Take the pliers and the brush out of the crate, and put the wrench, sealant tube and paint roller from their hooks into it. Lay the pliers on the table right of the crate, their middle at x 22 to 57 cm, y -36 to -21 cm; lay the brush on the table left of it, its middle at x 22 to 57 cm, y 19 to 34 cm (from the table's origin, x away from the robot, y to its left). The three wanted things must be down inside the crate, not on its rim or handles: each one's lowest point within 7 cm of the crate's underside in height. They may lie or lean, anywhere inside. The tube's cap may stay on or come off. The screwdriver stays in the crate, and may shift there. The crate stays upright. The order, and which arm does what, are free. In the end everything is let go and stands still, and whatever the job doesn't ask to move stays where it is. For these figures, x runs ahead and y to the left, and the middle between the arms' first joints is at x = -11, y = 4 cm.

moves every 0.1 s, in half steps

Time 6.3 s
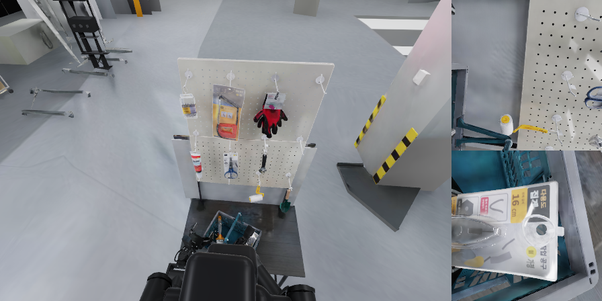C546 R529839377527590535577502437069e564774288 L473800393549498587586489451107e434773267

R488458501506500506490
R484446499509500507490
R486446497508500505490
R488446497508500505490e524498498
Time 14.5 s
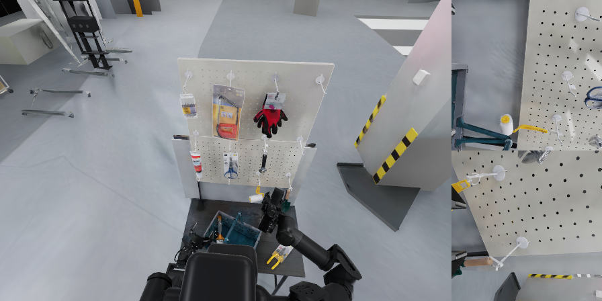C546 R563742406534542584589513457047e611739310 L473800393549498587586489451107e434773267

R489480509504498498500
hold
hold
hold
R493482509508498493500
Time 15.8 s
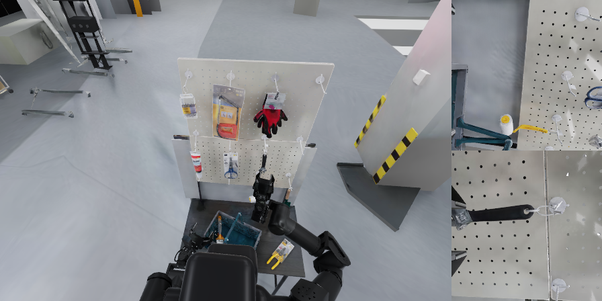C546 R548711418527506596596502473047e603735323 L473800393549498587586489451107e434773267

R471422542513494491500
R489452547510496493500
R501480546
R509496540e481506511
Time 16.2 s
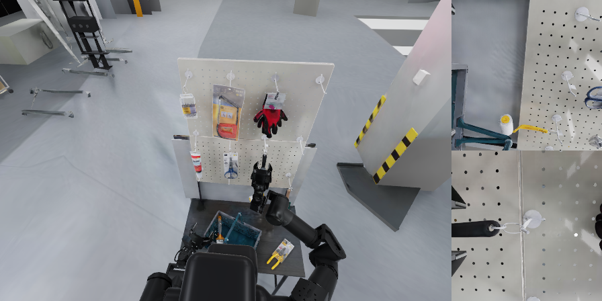C546 R546702427524499597597500476047e599731329 L473800393549498587586489451107e434773267

R506494530e481510509
R506500524
R505502520
R505502518
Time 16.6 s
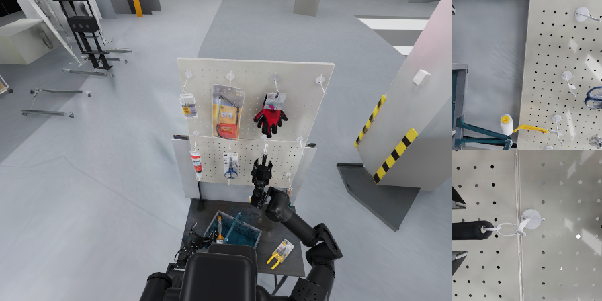C546 R547702431524500597597500476047e597732330 L473800393549498587586489451107e434773267

R505498516
R503498516
R503498514
R503498514
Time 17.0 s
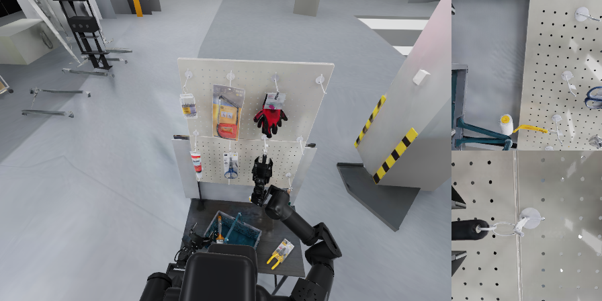C546 R548702434525500597597500475047e596732331 L473800393549498587586489451107e434773267

R501498508e490508503
Re492508501
hold
hold
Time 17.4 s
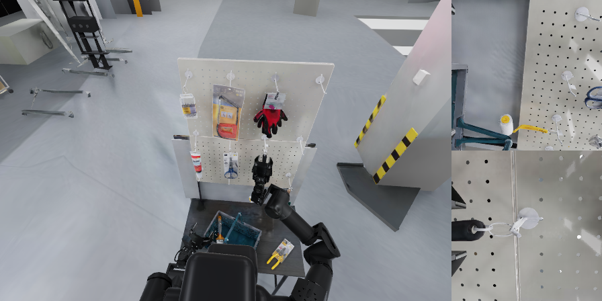C546 R548702435525499597597500475047e595732331 L473800393549498587586489451107e434773267

hold
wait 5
R500500500500500500460
R502500500500500500460
R500500500500500500464
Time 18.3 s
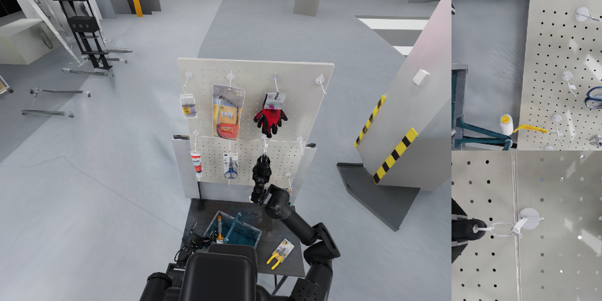C546 R548702435524500597597500476021e595732331 L473800393549498587586489451107e434773267

R500500500500500500479
R500500500500500500479
R500500500500500500479
R500490494
R501480486
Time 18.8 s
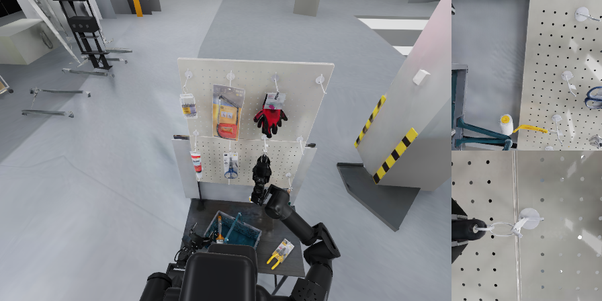C546 R548702435524500597597500476022e595732331 L473800393549498587586489451107e434773267

R500476474
R500476468
R500484472
R501490478
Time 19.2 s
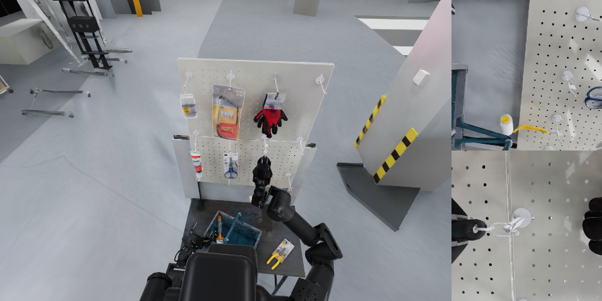C546 R548698429524500597597500476022e597732330 L473800393549498587586489451107e434773267

R503494482e496514494
R503494484e494516494
R501496484
R499496484
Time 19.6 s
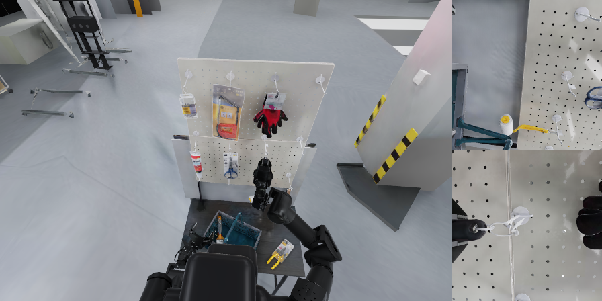C546 R548697426524500597597500476022e596734329 L473800393549498587586489451107e434773267

R499496484
R501496488
R504498494
Re494510498
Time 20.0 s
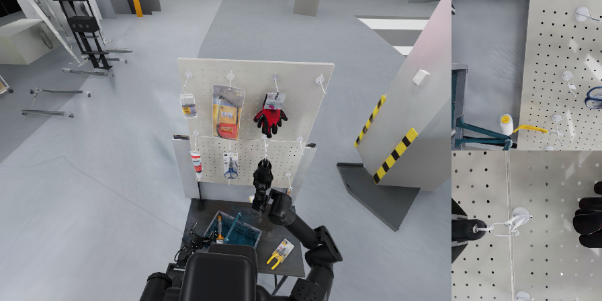C546 R548697424524500597597500476022e597734329 L473800393549498587586489451107e434773267

Re492510499
hold
hold
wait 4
R495526492496502502490
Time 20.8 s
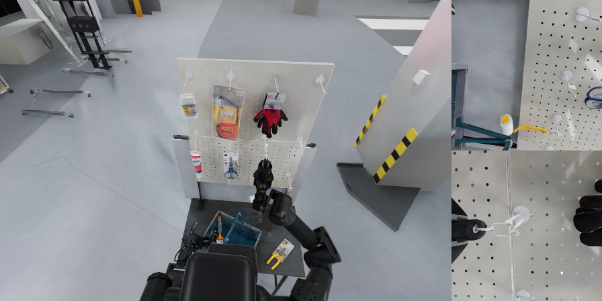C546 R548698424525500597597500475022e596736328 L473800393549498587586489451107e434773267

R491554485492502505490
R485574479490502507490
R487576479488502507490e480550473
R485578479488502505490e474554472
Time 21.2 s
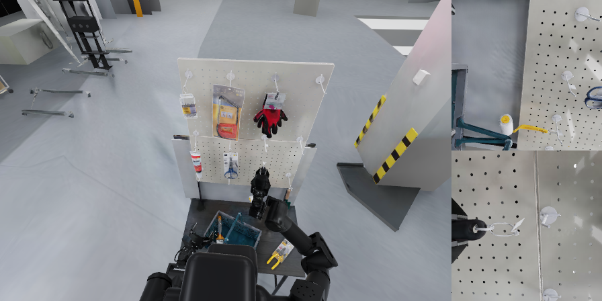C546 R546710420526507596596502474022e594743324 L473800393549498587586489451107e434773267

R493550486492502505490
R491550487492500505490
R491558483492502505490
R487576479488502505490e474548466
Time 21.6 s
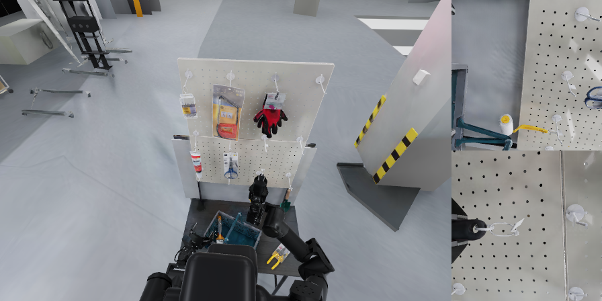C546 R544721417527512595596503472022e591749320 L473800393549498587586489451107e434773267

R489552485492500505490e472540474
R491552485492502507490
R493560482490504507490
R487576479488502507490
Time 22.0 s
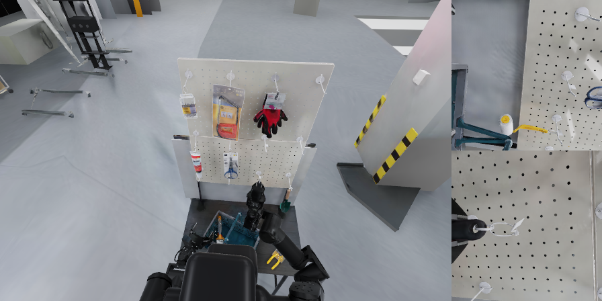C546 R542732414528519594595506470022e587756314 L473800393549498587586489451107e434773267

R491550487492500503490e474534470
R491552485492500503490e468536466
R491562481490504507490
R486578477488504507490
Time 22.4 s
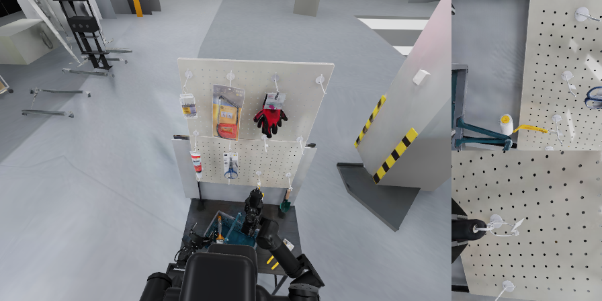C546 R541741411528524593595506469022e583762309 L473800393549498587586489451107e434773267

R491552487492502505490
R491552485492500505490e478522469
R491560483490502505490e473526462
R486580475486502507490
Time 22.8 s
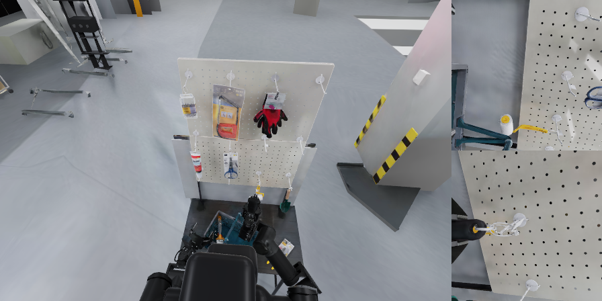C546 R539753408529530591594508468022e579766302 L473800393549498587586489451107e434773267

R491552485490502505490
R491550485490502503490
R491560481488502505490
R488578475486502505490
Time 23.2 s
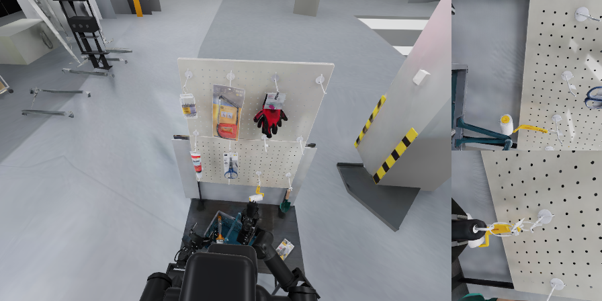C546 R537763404529537588594508466022e577769298 L473800393549498587586489451107e434773267

R491552485490500505490
R491550483490500505490e484512475
R493560480488502505490e482512471
R490578473484502505490
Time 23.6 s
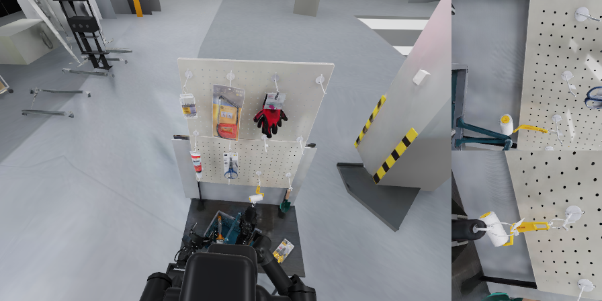C546 R535777400528545584593509464022e574771292 L473800393549498587586489451107e434773267

R493550482490502503490
R493548482488502503490
R493560478486502505490
R492576472482502505490
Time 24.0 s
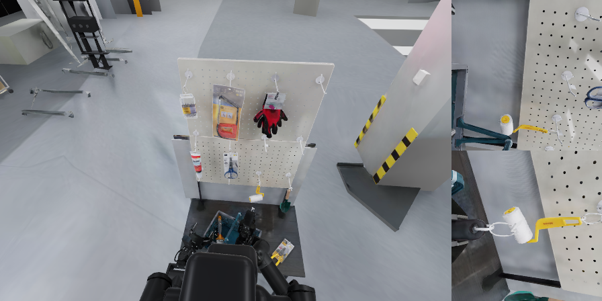C546 R534787396528553580592508462022e572772288 L473800393549498587586489451107e434773267

R493550482488502503490
R493548482488502503490
R493560478484502505490
R492576470480502505490
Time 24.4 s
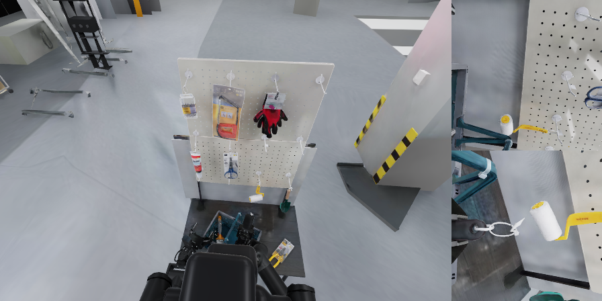C546 R533797393528560575592506461022e571773286 L473800393549498587586489451107e434773267

R497548482488502503490
R495548480486500503490e506500500
R494560476482500505490e506500500
R496570474480502503490
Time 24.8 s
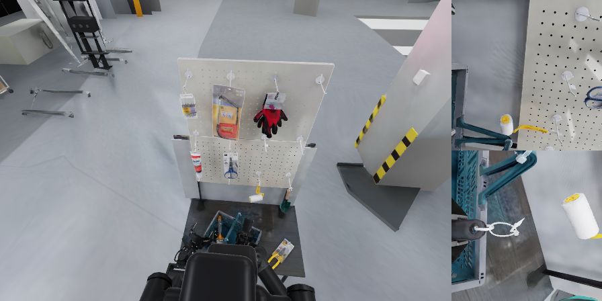C546 R531808388526569568591505460022e570773285 L473800393549498587586489451107e434773267

R499544484488502503490
R495548482486502505490
R497560478482502505490
R496574470478502505490e500500506
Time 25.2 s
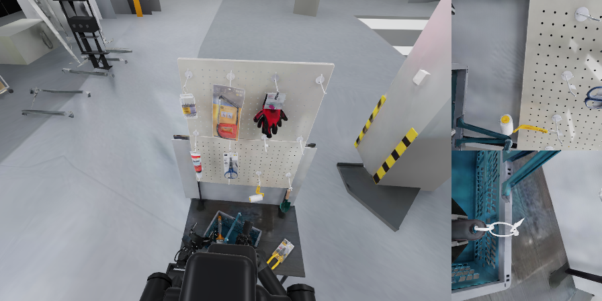C546 R530821384525578558591503458022e569774284 L473800393549498587586489451107e434773267

R497548480486502503490e509498509
R503542490488502501490
R504544496486502505490
R504546494484502505490
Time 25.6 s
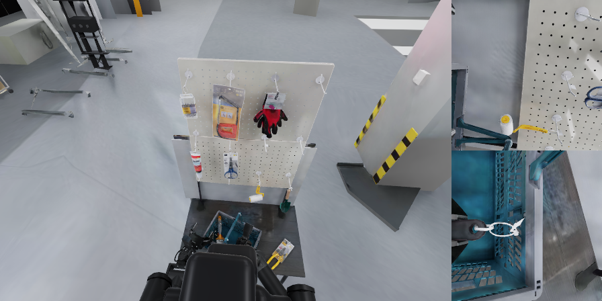C546 R530830381523584549590501456022e569773286 L473800393549498587586489451107e434773267

R504536496486504503490
R502528498490502503490
R502522500492502505490e513494521
R504518500492502503490e520492523
